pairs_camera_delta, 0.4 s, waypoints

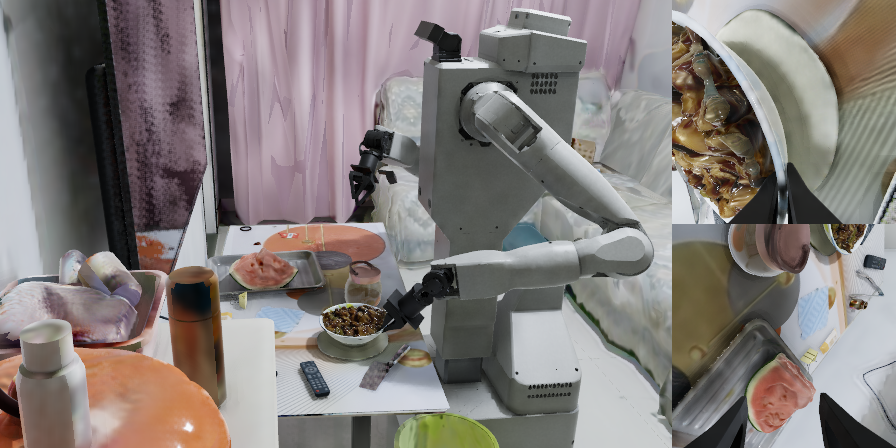R 64 -78 2039, -30 91 -30, -33 -39 -86, 44. L 122 266 1686, -59 63 51, 70 71 -8, 6. Camera 887, 0 -94 -34

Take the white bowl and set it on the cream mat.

R: grip=+1 | L: position x=-2 y=+9 z=+3 rotation rx=+0.4 ry=+0.0 rz=+0.2 grip=-6
